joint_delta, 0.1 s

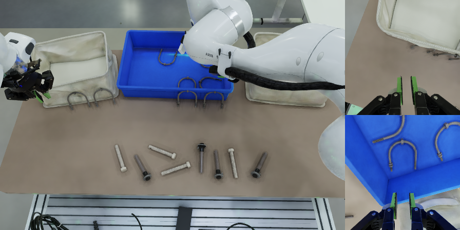R joints 15 28 18 -85 -23 101 -31, 593 -142 111, 0 -26 -97, 95 -31 8, 24. L joints -20 -31 18 -144 13 125 -38, 441 410 186, 22 2 -98, 47 -88 9, 17. Camera -1 0 853, 49 3 -87, 2 -100 -2

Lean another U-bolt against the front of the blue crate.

R527611493651484413446501 L499498505506490487502500
